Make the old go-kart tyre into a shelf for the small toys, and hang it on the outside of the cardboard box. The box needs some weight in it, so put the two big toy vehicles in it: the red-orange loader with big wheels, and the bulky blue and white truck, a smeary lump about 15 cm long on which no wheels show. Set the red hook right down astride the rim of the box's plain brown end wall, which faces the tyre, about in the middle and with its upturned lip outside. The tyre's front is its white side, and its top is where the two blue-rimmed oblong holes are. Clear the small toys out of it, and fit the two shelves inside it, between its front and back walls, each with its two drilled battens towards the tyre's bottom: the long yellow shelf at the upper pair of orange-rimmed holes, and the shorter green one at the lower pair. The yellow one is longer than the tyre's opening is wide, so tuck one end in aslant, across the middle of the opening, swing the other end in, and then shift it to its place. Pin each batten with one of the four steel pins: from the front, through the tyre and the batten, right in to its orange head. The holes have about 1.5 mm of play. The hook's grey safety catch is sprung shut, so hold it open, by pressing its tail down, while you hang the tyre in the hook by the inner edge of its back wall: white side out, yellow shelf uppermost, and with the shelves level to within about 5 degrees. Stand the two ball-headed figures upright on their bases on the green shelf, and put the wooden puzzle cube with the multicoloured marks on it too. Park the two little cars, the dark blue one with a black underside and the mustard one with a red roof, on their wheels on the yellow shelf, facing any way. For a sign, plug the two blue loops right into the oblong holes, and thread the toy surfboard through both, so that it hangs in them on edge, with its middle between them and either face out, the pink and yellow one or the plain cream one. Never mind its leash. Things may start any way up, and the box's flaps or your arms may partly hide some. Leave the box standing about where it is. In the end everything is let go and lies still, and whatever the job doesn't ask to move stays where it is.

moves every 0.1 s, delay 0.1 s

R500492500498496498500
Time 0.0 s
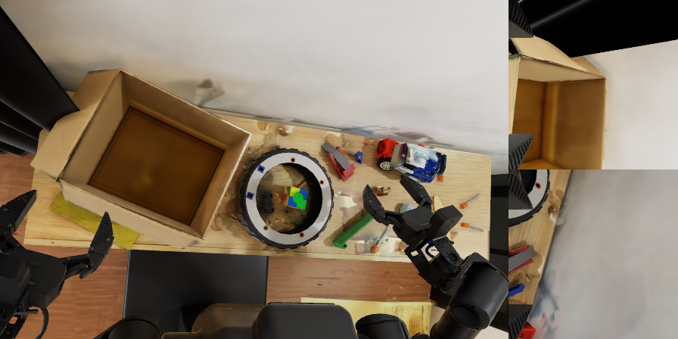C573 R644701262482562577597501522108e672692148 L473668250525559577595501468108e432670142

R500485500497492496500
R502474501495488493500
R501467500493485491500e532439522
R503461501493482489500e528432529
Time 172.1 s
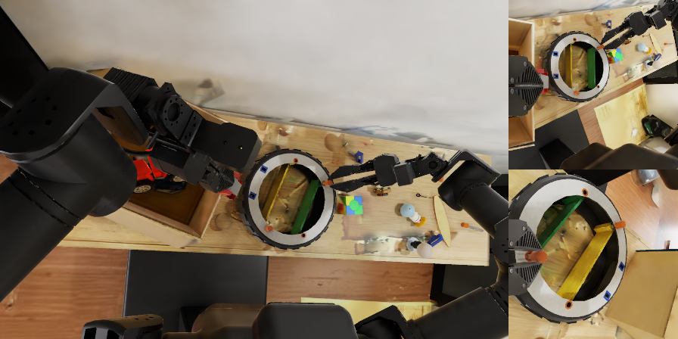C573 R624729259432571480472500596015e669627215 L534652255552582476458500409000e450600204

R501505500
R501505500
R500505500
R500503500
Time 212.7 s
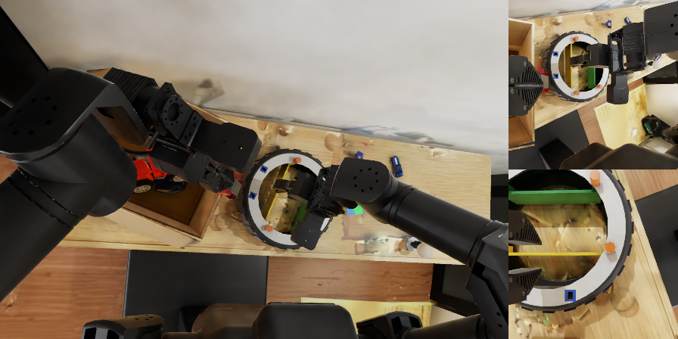C573 R588724252500600501409500541030e627592215 L534652255552582476458500409000e450600204

R502532497e523527524
R497528495
R498523496
R500513498e513515509
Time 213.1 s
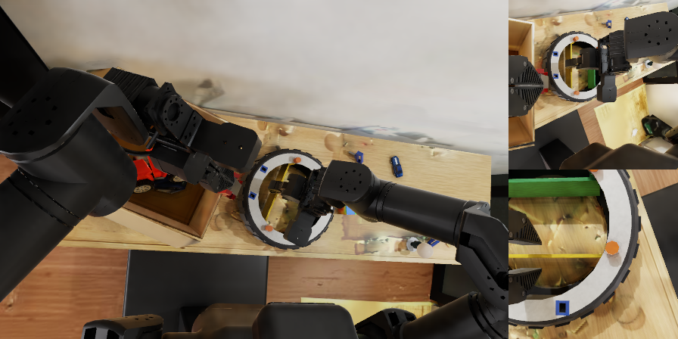C573 R588736252500600500409500541030e631600223 L534652255552582476458500409000e450600204

R501512499e517516508
R497513499
R499513498
R500507500
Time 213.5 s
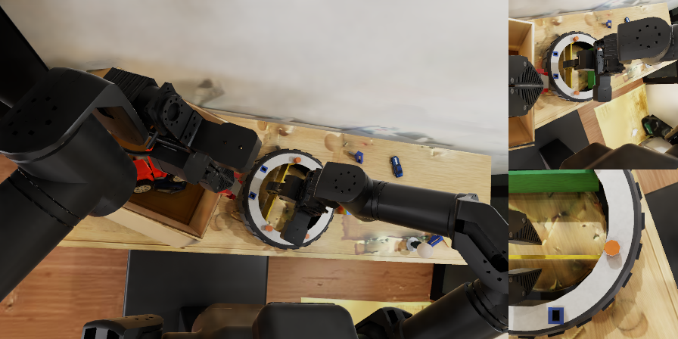C573 R588741251500600500409501541030e634605227 L534652255552582476458500409000e450600204

R500506500e511510504
R500507501e512512504
R498507498
R499506499
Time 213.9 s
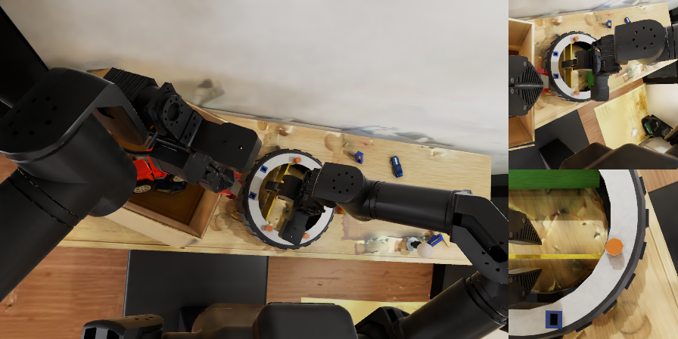C573 R588744252501600500409500541030e636609229 L534652255552582476458500409000e450600204

R500505500
R500505501
R500505501e507508503
R501504501e508508502
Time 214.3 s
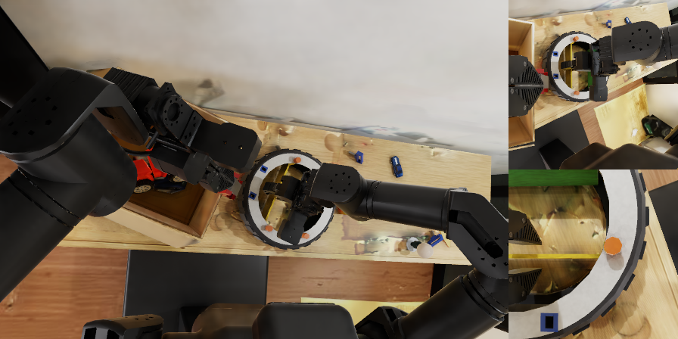C573 R588746251501600500409501540030e637610230 L534652255552582476458500409000e450600204

R499502499500500501470
R499500500500500501470
R500500500500500500480
hold
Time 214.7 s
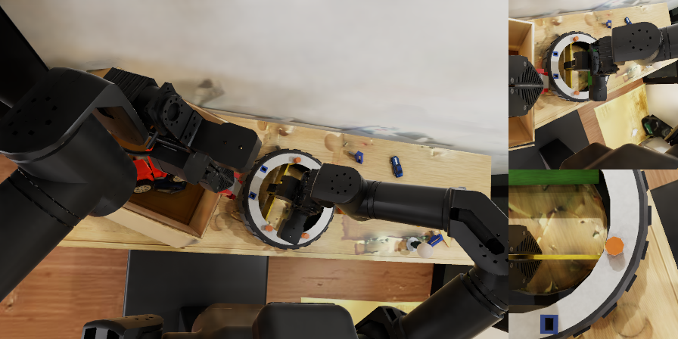C573 R588747252500600500409500541005e638612230 L534652255552582476458500409000e450600204

hold
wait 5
R500492500
R500485500
R499481501
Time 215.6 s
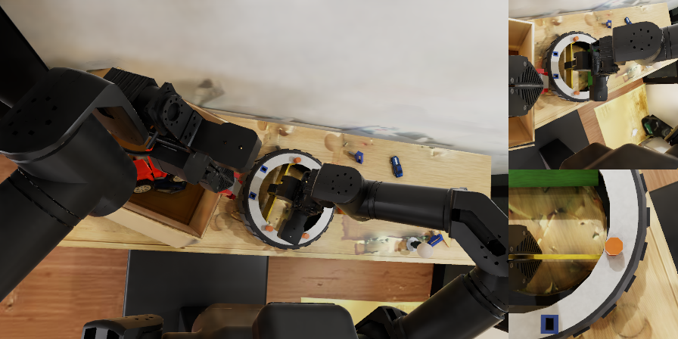C573 R588745251501600500409501540005e639611230 L534652255552582476458500409000e450600204

R499480501
R498479502
R498478503
R498479502
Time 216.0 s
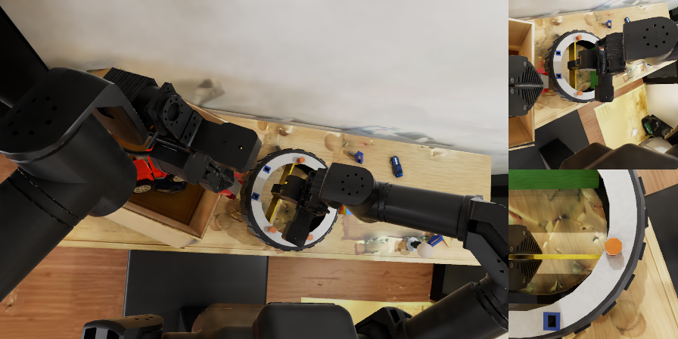C573 R589738251501600499409501541005e641607226 L534652255552582476458500409000e450600204

R497479503
R497486502
R498493502
R499497501
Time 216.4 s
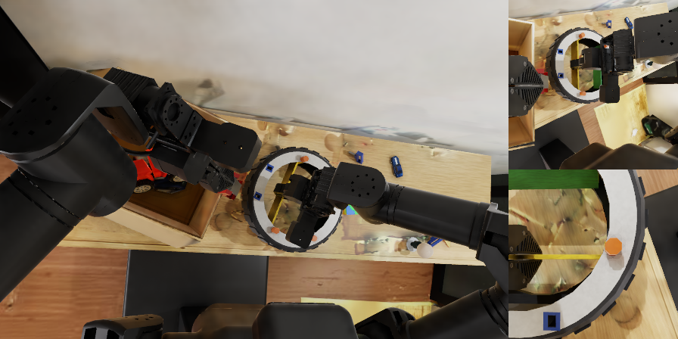C573 R588732251501600499409501540005e643604221 L534652255552582476458500409000e450600204

R499498502
R499498502
R499498502
R499498501
R499498501
R498485502504500508496 L505506501
R498471502507500515496 L510513501
R498465502508501517496 L513517499
R498466502508501517496 L513516499
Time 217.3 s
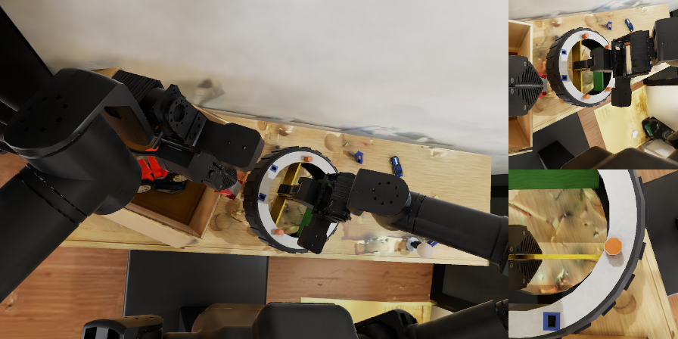C573 R588725251487599505409486540005e652604214 L536655256552582477459501409000e450600206

R497467501508501517496 L508510498
R497468502509501517496 L502504498
R496470502509500517496
R495471501508500518496
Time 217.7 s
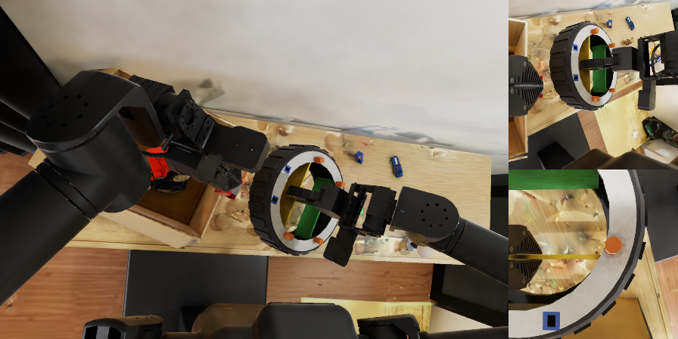C573 R587713251465592516415462537005e669608196 L539658256552582476459500409000e452600207

R494473501508501518496
R494475501508501518496
R493477500508501518496e523539466
R492479501509501518496e516529470
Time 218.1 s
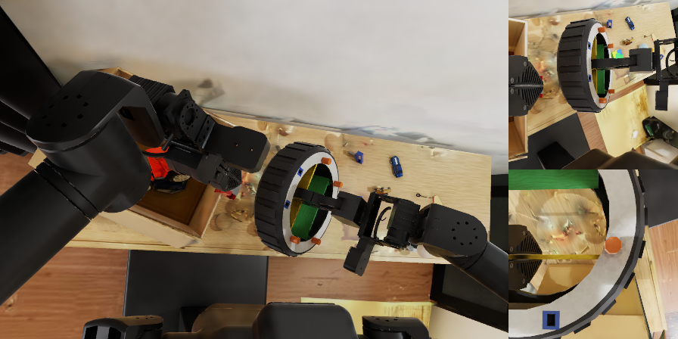C573 R586705251447581524426442533005e680619183 L539658256552582476458500409000e452600207

R491481500509500518496
R492484498508500517496
R493490497507501517496
R492493497507500517496
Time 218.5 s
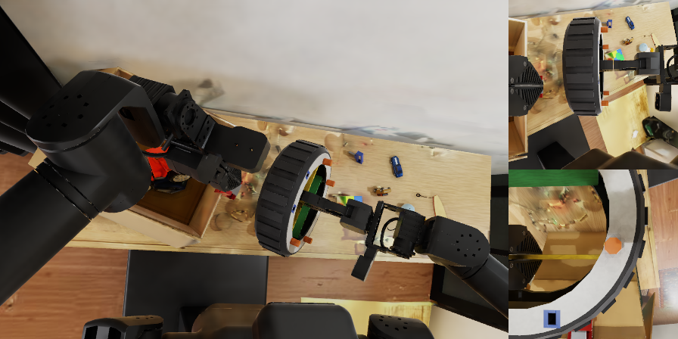C573 R583699250429562532443422525005e684627174 L539659256552582476458500409000e452600207

R490496495507500517496
R489496496507500518496
R488497494507500518496
R487497494507501518496
